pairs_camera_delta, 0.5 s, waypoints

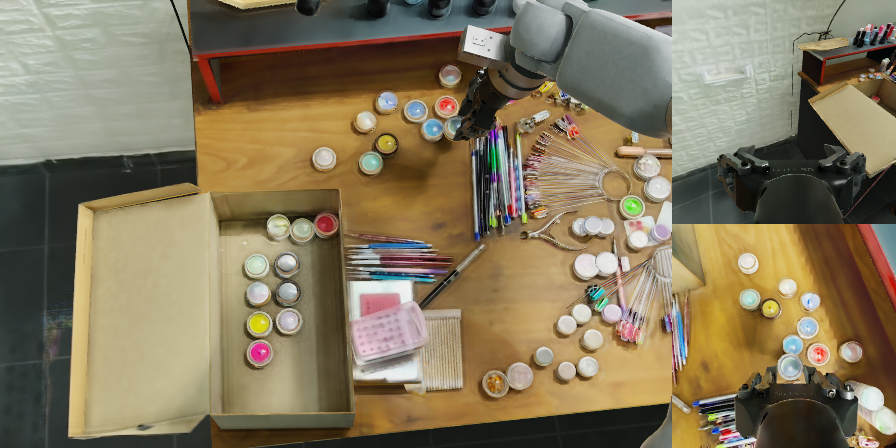R 190 -152 1267, -24 26 93, 21 -93 32, 38. L -561 206 917, 23 -54 81, 96 28 -9, 102. Camera 1201, 0 -32 -95

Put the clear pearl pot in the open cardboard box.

R: position x=-28 y=+20 z=-66 rotation rx=-0.4 ry=-2.0 rz=-6.8 grip=-7
